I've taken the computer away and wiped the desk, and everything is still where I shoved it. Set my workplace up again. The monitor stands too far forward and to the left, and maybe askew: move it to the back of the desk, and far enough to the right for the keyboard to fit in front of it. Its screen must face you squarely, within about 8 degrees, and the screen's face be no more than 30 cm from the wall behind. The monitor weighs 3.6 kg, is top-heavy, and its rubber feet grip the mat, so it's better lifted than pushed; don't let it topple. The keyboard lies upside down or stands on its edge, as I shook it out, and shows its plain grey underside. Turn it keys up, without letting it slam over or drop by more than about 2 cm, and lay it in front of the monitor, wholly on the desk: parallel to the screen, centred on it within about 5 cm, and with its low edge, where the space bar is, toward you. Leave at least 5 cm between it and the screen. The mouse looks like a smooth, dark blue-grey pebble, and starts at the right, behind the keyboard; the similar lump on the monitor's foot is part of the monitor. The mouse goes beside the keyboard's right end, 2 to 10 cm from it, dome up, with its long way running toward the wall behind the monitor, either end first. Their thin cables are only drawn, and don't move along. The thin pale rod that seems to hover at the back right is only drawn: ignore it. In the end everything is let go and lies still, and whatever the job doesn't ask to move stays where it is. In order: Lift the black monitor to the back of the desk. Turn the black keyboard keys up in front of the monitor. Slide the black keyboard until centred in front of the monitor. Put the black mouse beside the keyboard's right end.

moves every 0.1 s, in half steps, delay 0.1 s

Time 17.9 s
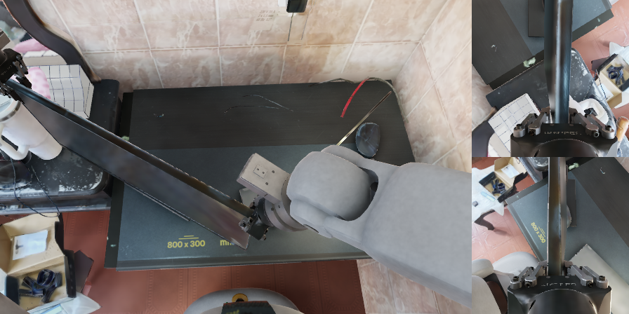C566 R504662294469594514547502588025e583537238 L380660363493600502452499412026e398568274

R510494527 L500502502
R512494529502496500490 L502502502498494502490
R514494533502496502490 L502502504498494500490e517494513
R516494537500496502490 L504502504500494500490e517494511
R500500500500500500490 L500500500500500500490
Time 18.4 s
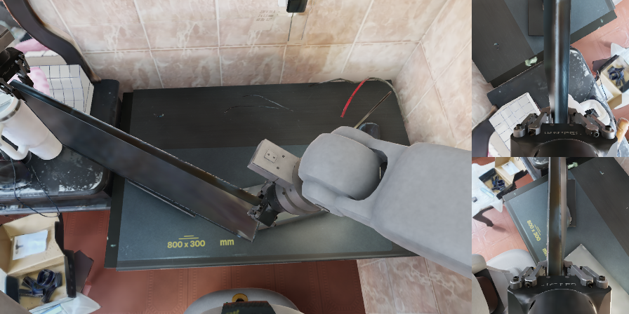C566 R508662300469594513543502590025e584538241 L381660364493600503454499411025e399568275

R500500500500500500490 L500500500
hold
R498492504
R498488506
R496488506
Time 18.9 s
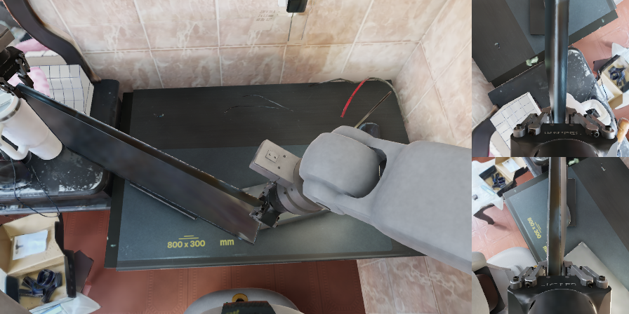C566 R508664298470595512543502590025e584538242 L381660364493600503454500411024e399568275

R494490506 L498502498
R494490506 L498502498
R494492506
R493492508
R494492506
R496492506
R496492506
R496494506
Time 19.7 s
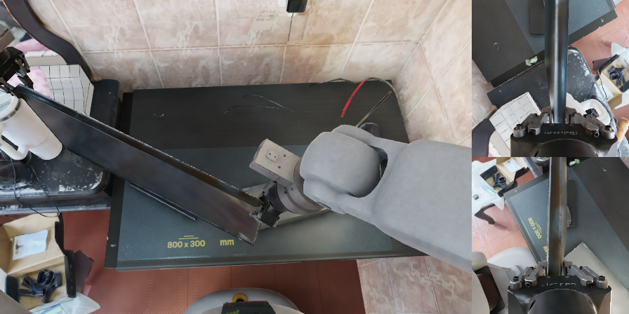C566 R508663298470595512543502590025e585538242 L381660364493600503454499411024e399568275

R496496506
R496496506
R496498506 L502504498
R496500504 L502506498
R496504504e478492493 L502510498
R498508502e472492492 L502512496
R500508500 L506514496
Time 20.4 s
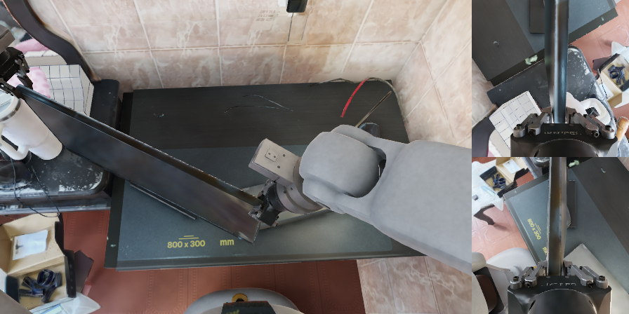C566 R508664298470594512543502590025e583537241 L380661364492600503454499411023e399568275

R500508500 L506514496
R498506500500500500518 L506510496500500498519
R500506500500500500518 L506510496500500498519
R502506498500500500515 L504512494498500498517e506498502
R511512491 L507518490496500498505e506500506
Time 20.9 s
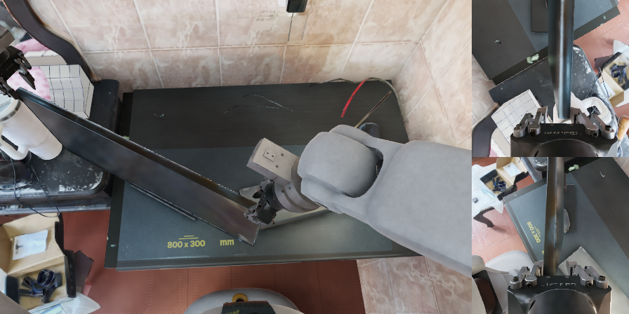C566 R506663300468594514542501591042e581537241 L381660365492600505454501411041e399568274

R511514489 L503518488
R511514487 L503516490
R511512489 L500510494
R507512492 L500514496
R502512494 L502518496
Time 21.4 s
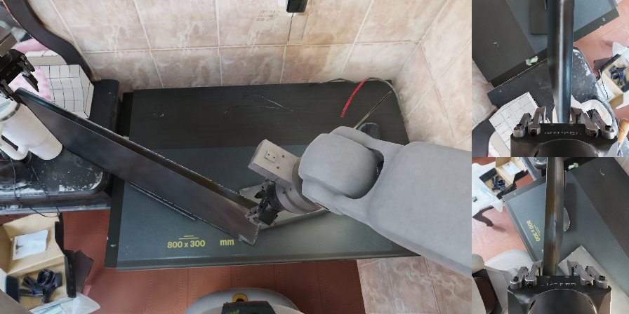C566 R507664299469594513543501590042e581537241 L381662364493600504454500411042e399568275

R502512496500502498500 L502524496
R500512496 L502526496
R500512496 L502524496
R500510496500500498500 L502522496498500500500
R500506496500502498460 L500514496498500500460
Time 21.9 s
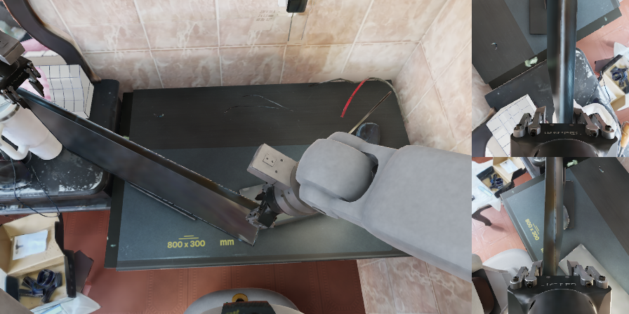C566 R508667299470594514544500590042e579536242 L382668364493600503454500411042e399569275

R498504496500500498460 L500506498498500500460
R502502502500500498469 L502500502500500500469
R504500504502500498474 L506500506502500498475
R504500504502500500474 L506500506502500498475
R504500504502500500474 L506500506502500498475
R504496504 L506496506
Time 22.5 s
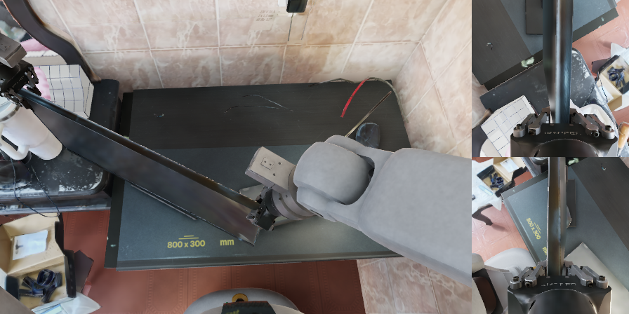C566 R507667298470594513544501590027e579536242 L381668363492600501454498411025e399569276

R504494504 L504492506
R504494504 L504492506
R502494502 L504494506
R500494502 L504494506
R500494502 L503492508
R500494502 L503492508
R500494502 L503494508
R500494502 L504494506
R500494502 L504494506
R500494502 L504494506
R500494502 L504494506
R500494502 L504494506
R500494502 L504494506
R500494502 L502494504
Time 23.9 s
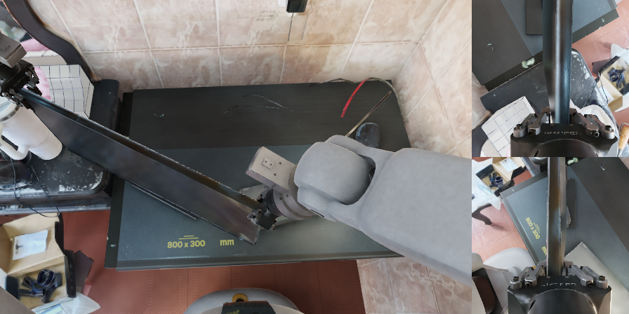C566 R508667298471595514544501590027e579536241 L382668363493600502454498411025e399569276

R498494502 L500494502
R498494502 L500494502
R498494502 L500496502
R496494502 L496496500
R494494502 L494496500
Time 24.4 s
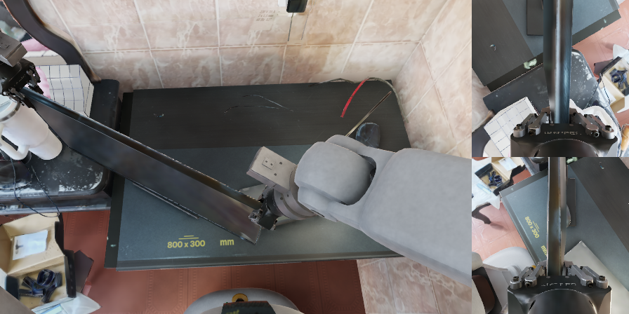C566 R508667298471595514544500590027e579536241 L382668363494600502454499411025e399569276

R494496502 L494498500
R496496502 L494498500
R496496502 L496498500
R496496502 L496498500
R500500500 L500500500
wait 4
R498498502 L500498498
R498496502 L502498498
R496496502 L504496498
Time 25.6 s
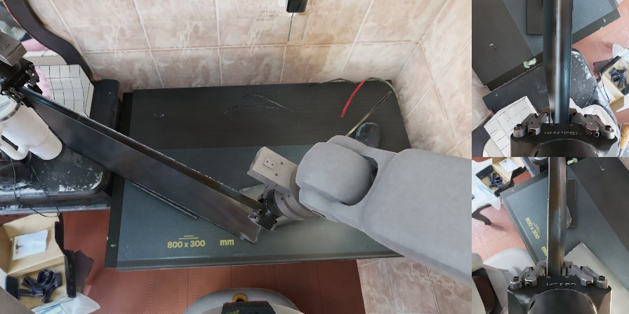C566 R508667298471595514544501590027e579536241 L382668363493600502454499411025e399569276

R494494504 L506496496
R494492504 L506496496
R494490504 L508496499
R494488504 L508494499
R494484504 L508490499
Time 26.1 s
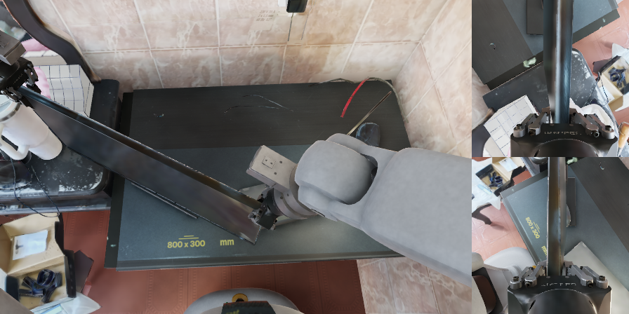C566 R508666298471595513544501590027e579536240 L382666363492600502455498411025e399568275

R494482506 L508488501
R493480508 L508488501
R491480507 L506486502
R492480505 L506486502
R494482506 L508486503
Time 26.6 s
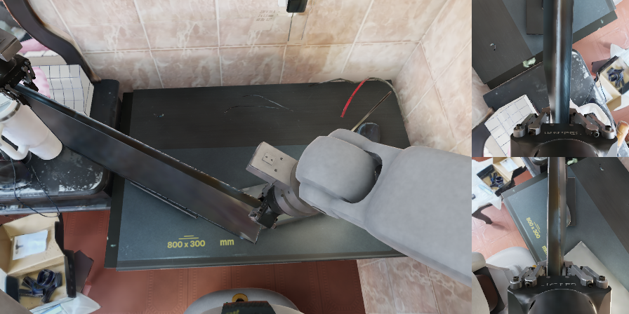C566 R508663298471595513544501590027e580536238 L382664363492600502455498411025e400567275

R494482506 L508488503
R494484506e489496485 L508492503
R493486508e485496485 L508494503
R493492508 L508496503
R493494508 L508496503
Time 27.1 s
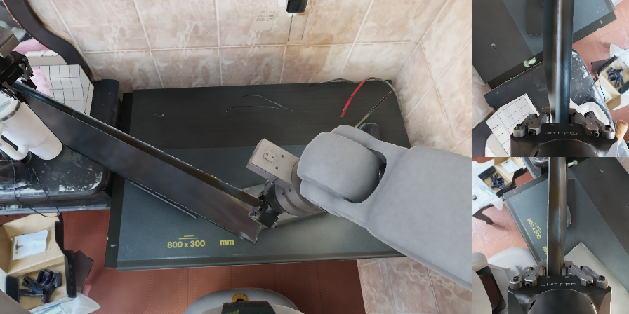C566 R508661297471595513544501590027e580536235 L382662363492600502455498411025e400567274

R493494508 L508498501
R495494508 L508498501
R495494508 L508500501
R496494506 L508500501
R494494506 L508502501
R494496506 L506502500
R494496506 L506502500
R494496504 L506502500
R494496504 L506502498
R496496504 L506502498
R496496504 L506502498
R496496504 L506502498
R496496504 L506502498
R496496506 L506502498
R496496506 L508502501
R497496508 L508502501
R499496512 L508502501
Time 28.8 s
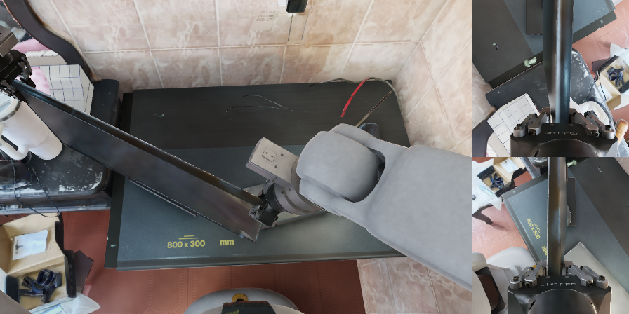C566 R508660298472595513544500590027e579536236 L382661363492600502455499411025e400567274

R501496516500498502490 L508504501500498498490
R503496518 L508504503
R503496518500498502490e497500508 L510504503498498498490e513496509
R505496520500496502490e496500506 L512504503498496500490e515496511
R506496524 L510504505
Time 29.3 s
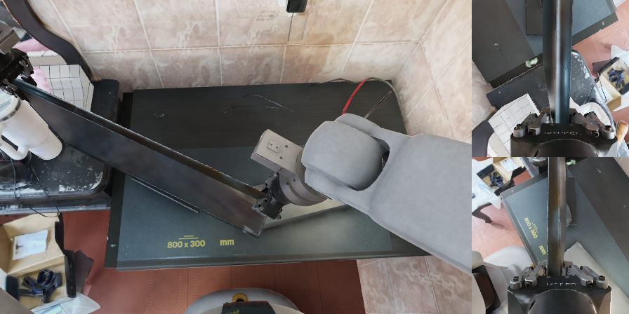C566 R510660301472595513542501591027e580536238 L383661364493600502456499410025e401567275

R506496524502496502490 L508506503500496498490
R506496526 L508506503
R506496526500496504490 L508504503500496500490
R508496527500496504490 L508504505
R506496526500496502490e495500512 L510504505498496500490
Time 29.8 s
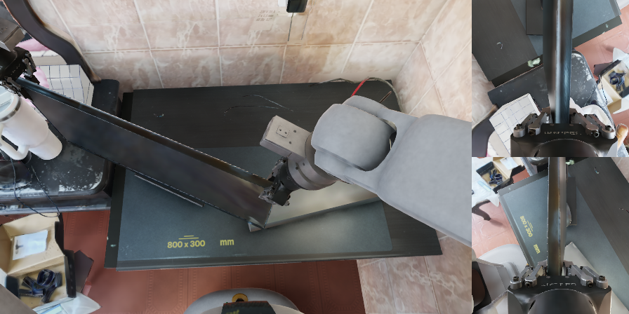C566 R514660308471595512539500592027e581537242 L384661365493600503459499409025e403566277

R506496528500496502490e489498511 L508506505e517496513
R508498531502496502490 L510504505500494500490e519494511
R510498531502496502490 L510504505
R508496529500494502490 L508506503498496498490
R508496529500494504490 L508506501498494498490
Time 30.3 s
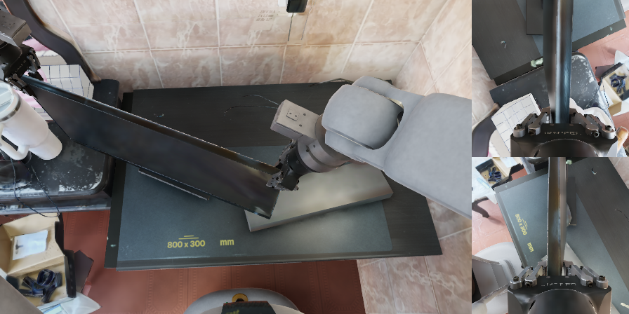C566 R518660314471595511535500594027e582538246 L386661366493600502463499407025e406566279

R508496531 L508504505
R510498531500496502490e497504520 L510502507500494500490
R510498531e495504520 L510504507e521496511
R510498531500494500490 L512504507500494500490e523494512
R510498531500494502490 L510502505
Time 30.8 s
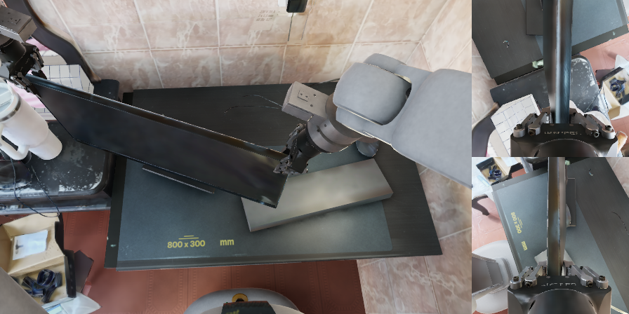C566 R522660322471595509531500595027e583539251 L388661368493600501468499405025e408566281

R508498533500494504490 L508504505500494500490
R508498533500494504490 L508504505498494500490
R510498533500494502490 L510504505498494500490
R510498533500494502490 L510504507500494500490
R512498535500494502490 L512502507500494500490e523496512
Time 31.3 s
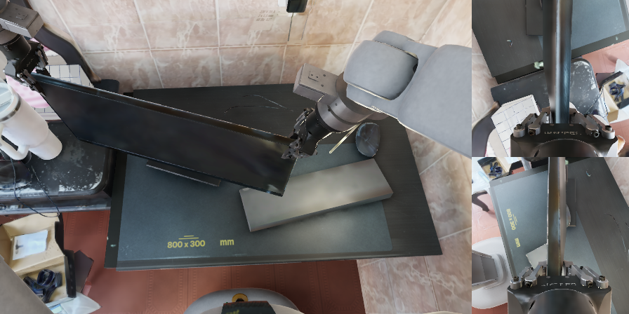C566 R526660330470595508526500597027e584541258 L390661369493600501473499404025e411566283

R510498535500494502490 L512502507500494500490e527496514
R510498535500494502490 L510502507500494500490
R508496537500494502490 L508504507500492500490
R510498537500494502490e518518531 L510504507500492500490
R510498537500494502490e520520531 L510502507500494500490
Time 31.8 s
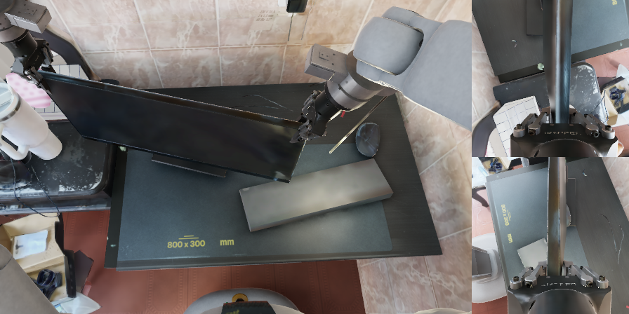C566 R531660340469595506520500598027e585544264 L393661371493600501478499402025e415565285

R508498537500494502490 L510502507500494500490
R506496536500492502490 L508502507500492500490e523500512
R508496537500492502490 L510502507500492500490e525500514
R508498535500494502490 L510502507500494502490
R506498534500494502490e510520529 L508502507500494502490
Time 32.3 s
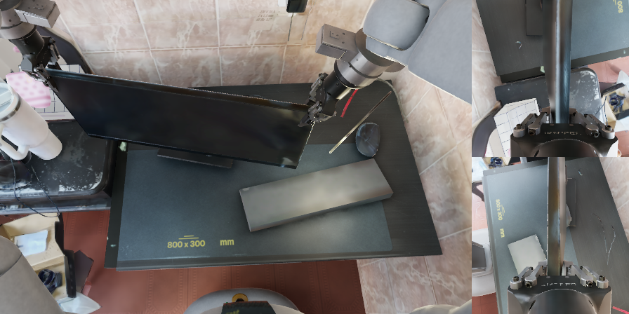C566 R535660349469595505515500599027e587548271 L396661372493600500483499401025e419565287

R506498534500494502490e512522531 L508502507500492500490
R504496536500494504490 L508502507500492500490
R504496536500492502490 L508500507500492500490
R506498536500492502490 L508500507500494502490
R504498536500494502490 L507500509500494502490
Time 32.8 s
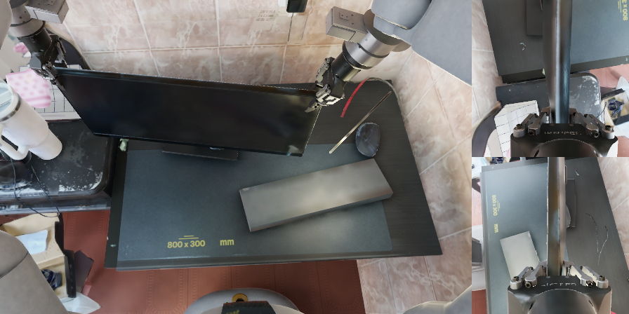C566 R540660359468595502509500600027e588554279 L400661374493600500489499401025e421566288

R504498534500494502490 L507500509500492502490
R504496536500492500490 L508502507500492500490
R504496536500492500490 L508500507500492500490
R502498536500494500490 L508498507500492502490
R502498534500494502490e500528530 L507498509500492502490
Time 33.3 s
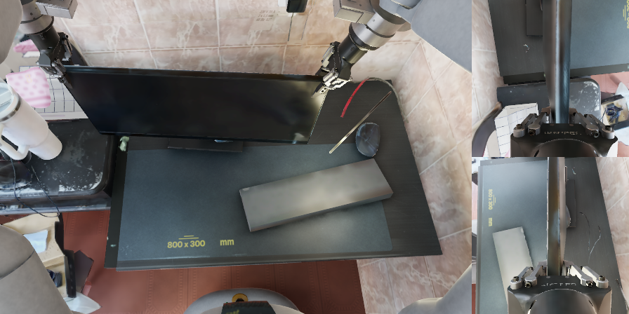C566 R544660369468595500503501600027e587559287 L404661375493600499495498400025e423567290

R502498536500492502490e500530530 L507500509500494500490
R502496536500492502490 L507500509502492500490
R500496536500494502490 L505498508502492502490
R495496522 L500500504
R493498518500496500490 L500500504500496502490
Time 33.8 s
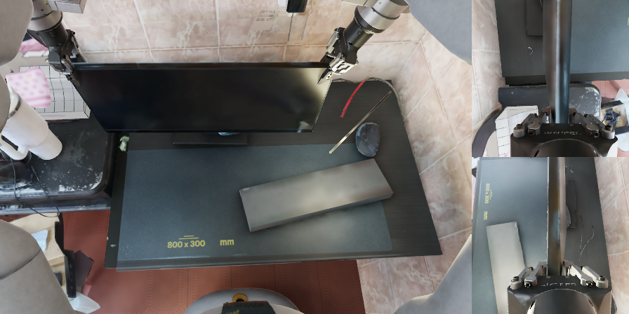C566 R548661378468595499498501600027e586565294 L407661377494600499500499400025e425567291

R493496520 L500500502
R493496518500496502490 L498500504500496502490
R491496515 L498500504500496502490
R491494513500496502490 L496500504500494502490
R489494511 L496500502
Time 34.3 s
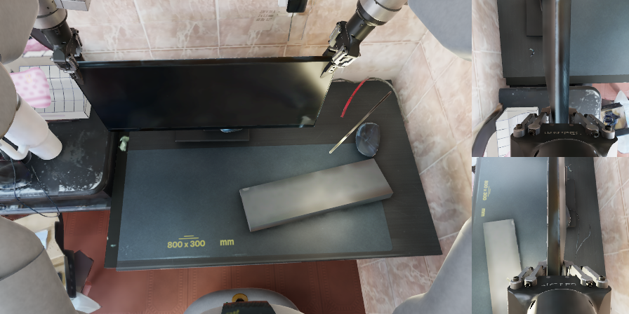C566 R550661382468595498495501600027e585569297 L409661378493600498502498400025e426568292

R487496509 L494500502
R488496507 L492500501
R488496507500498500490 L494500504
R489496509 L496500504500496502490
R489496507e504512506 L494500502
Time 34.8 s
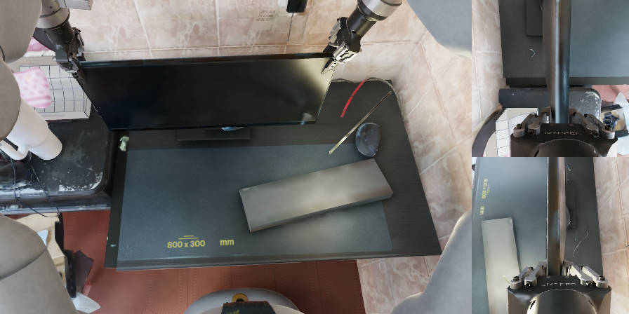C566 R551660385468595498494501600027e584571299 L410662378493600498504499400025e427568293

R488496503500498502490e506510504 L494500500
R486496499 L492498499
R486496497 L492498499
R486494497 L492498499
R486496497 L494500500
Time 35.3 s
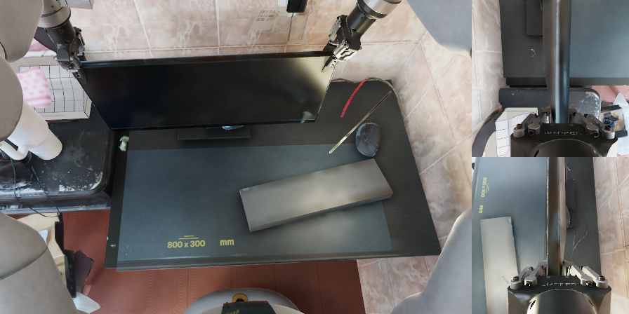C566 R551661385468595498493500600027e584573300 L410661378493600498504498400025e427569293

R488496497 L496500500
R492498497
R494498498
R494496500
R496496500
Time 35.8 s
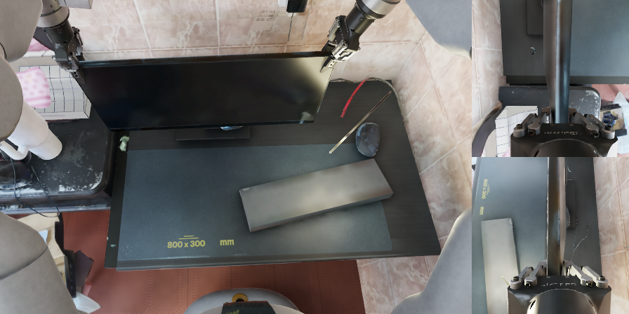C566 R550660385468595497494501600027e584573300 L409661378492600498505498400025e427569293

R496496500
R496498500
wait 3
R498502500 L502504500
R498504500 L502506500
R498510500 L502512500
R498516500 L502516498
R500522500 L504520496
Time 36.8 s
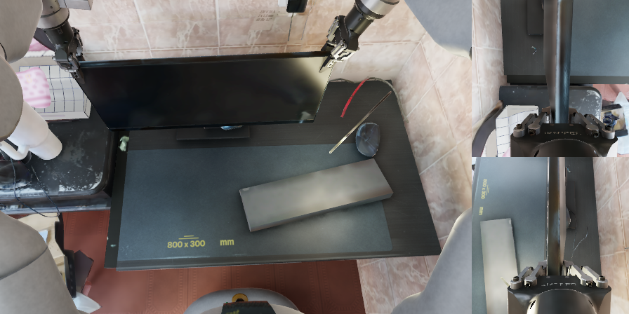C566 R549661385468595498494500600027e584573300 L408663379492600499505499400025e427569293

R500526498 L504522496
R502526498 L506522496
R502524498 L506520496
R502520498 L506516496
R502518498 L506514496
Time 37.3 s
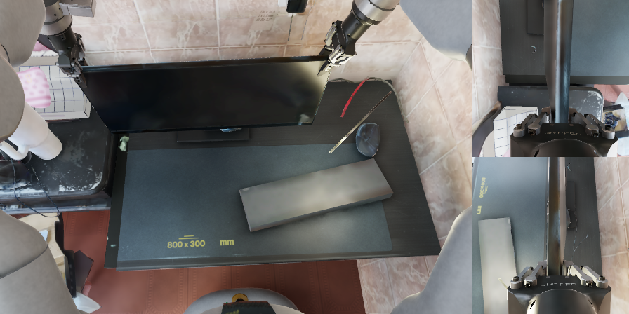C566 R549664385468595498493500600027e585574301 L408666379492600499505499400025e426570294

R502518498 L506514496e490504499
R502516496 L506514496e490504499
R502516496498500500524 L506514494498500498526
R502516496498500500524 L506514494498500498526
R506518494496500498521 L503516490496500500522
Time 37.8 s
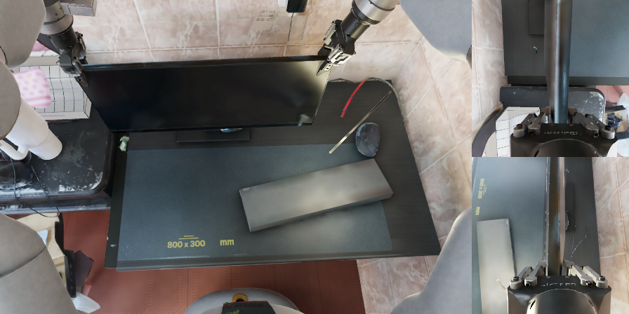C566 R547663386466594499493499600037e585574301 L409666380493600500505501400036e425570293

R521526491496502494506 L493516488496500502506
R516520493 L495510492
R510510495 L496506496
R508506499 L496504498
R504504498 L496502498
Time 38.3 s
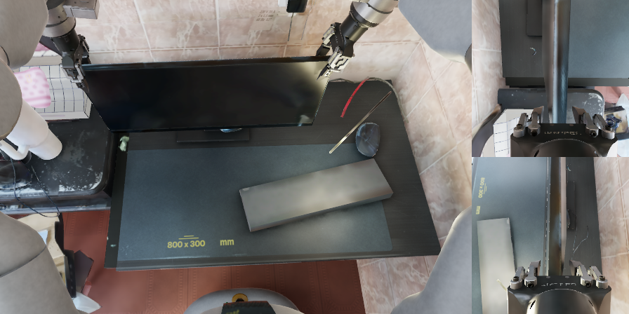C566 R549666385467595498493500600050e585574301 L410667379493600499505499400049e425570294

R502504500
hold
hold
hold
hold
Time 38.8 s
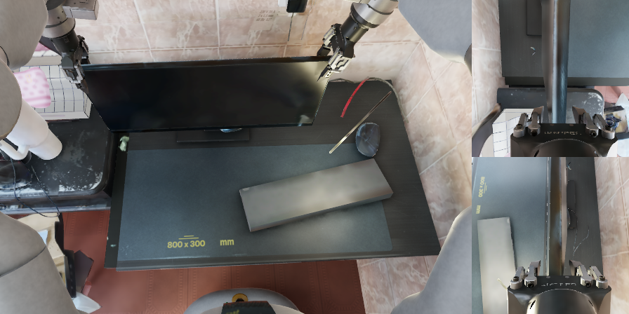C566 R549666385468595498493500600050e585574301 L409668379493600499505499400049e425570293

R512498501 L490498499
R522496501 L478498499
R542494499 L458494495
R554492496 L447494490
R554494471 L450496467
R545496449 L461496445
